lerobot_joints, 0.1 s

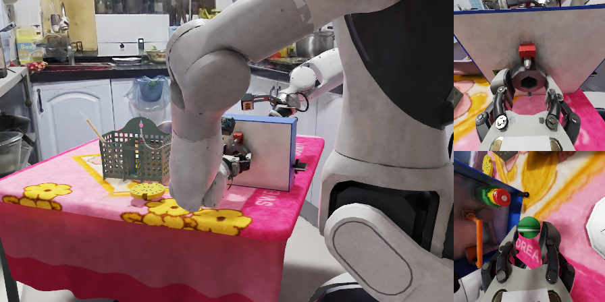R joints -25 -24 -10 -98 18 -6 25, 417 -161 74, 31 68 -66, 38 -73 -58, 43. L joints 38 -60 26 -67 42 -14 56, 370 11 89, 19 -98 0, -98 -19 0, 61. Camera -159 890 395, 52 -81 -28, -84 -54 0
{"right_j1.pos": -25.0, "right_j2.pos": -23.9, "right_j3.pos": -10.4, "right_j4.pos": -98.4, "right_j5.pos": 18.1, "right_j6.pos": -6.5, "right_j7.pos": 25.3, "right_grip.pos": 34, "left_j1.pos": 37.8, "left_j2.pos": -59.7, "left_j3.pos": 25.6, "left_j4.pos": -67.2, "left_j5.pos": 41.9, "left_j6.pos": -13.8, "left_j7.pos": 56.2, "left_grip.pos": 49}

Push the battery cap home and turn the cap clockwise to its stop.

{"right_j1.pos": -27.3, "right_j2.pos": -26.2, "right_j3.pos": -9.3, "right_j4.pos": -91.1, "right_j5.pos": 26.2, "right_j6.pos": -15.1, "right_j7.pos": 26.5, "right_grip.pos": 0, "left_j1.pos": 37.8, "left_j2.pos": -59.7, "left_j3.pos": 25.6, "left_j4.pos": -67.2, "left_j5.pos": 41.9, "left_j6.pos": -13.8, "left_j7.pos": 56.2, "left_grip.pos": 16}
